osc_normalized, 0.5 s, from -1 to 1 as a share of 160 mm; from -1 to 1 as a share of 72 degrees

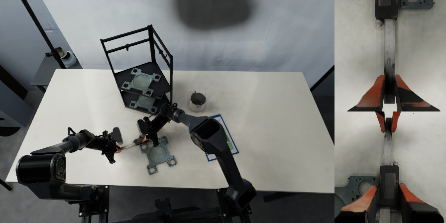R 281 108 19, -26 59 -76, 92 38 -3, 30. L 226 229 13, 13 -34 -93, -93 -38 1, 14. Camera -102 -38 920, 52 2 -86, 2 -100 -2

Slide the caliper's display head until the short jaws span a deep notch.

[-0.026, 0.006, 0.005, 0.000, 0.000, 0.000, 0.65, -0.009, -0.040, 0.000, 0.000, 0.000, 0.000, 1.00]
